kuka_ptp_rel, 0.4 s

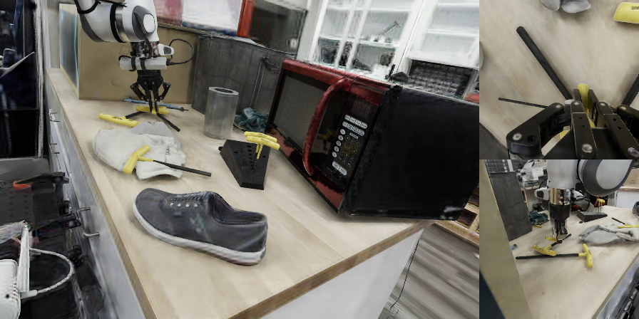R joints 14 17 16 -126 -24 148 -10, 516 282 45, 19 -5 -98, -83 53 -19, 14. Camera 147 -654 305, 60 71 -38, 80 -58 18

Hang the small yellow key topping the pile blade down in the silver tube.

PTP_REL {A1 -6.33, A2 -5.40, A3 1.87, A4 2.56, A5 23.68, A6 -6.92, A7 -12.32}
GRIP(0.4)
